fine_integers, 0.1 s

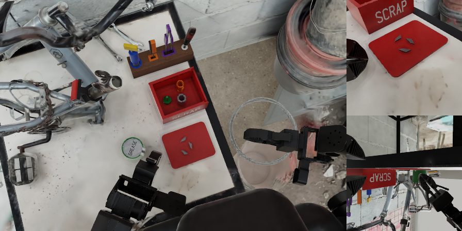R 266 -227 2, 49 87 0, 1 0 100, 25. L 293 59 30, 48 -42 -77, -58 51 -63, 0. Camera 160 53 1041, 22 -8 -97, -33 -94 0
26574,-22741,233,5106,19374,19386,2532,29274,5858,2977,-11272,24755,-8851,0

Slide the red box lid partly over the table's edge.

26816,-22454,214,5065,19398,19391,2418,29446,5880,3057,-11283,24708,-8869,0
